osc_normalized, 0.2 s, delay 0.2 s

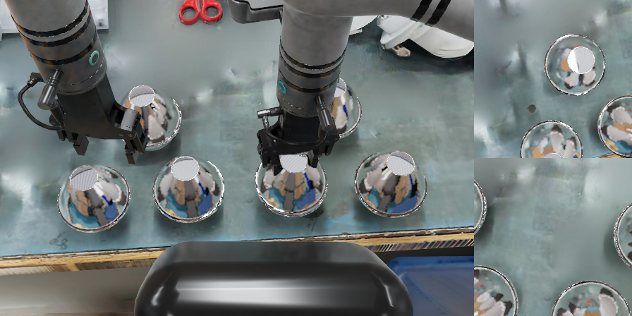R 326 -61 118, 0 0 -100, 20 -98 0, 41. L 310 148 182, 0 0 -100, -19 -98 0, 53. Camera -8 3 731, 48 0 -88, 0 -100 -1

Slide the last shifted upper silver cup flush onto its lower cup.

[-0.002, -0.001, -0.002, 0.000, 0.000, 0.000, -0.20, 0.000, 0.000, 0.000, 0.000, 0.000, 0.000, -0.63]
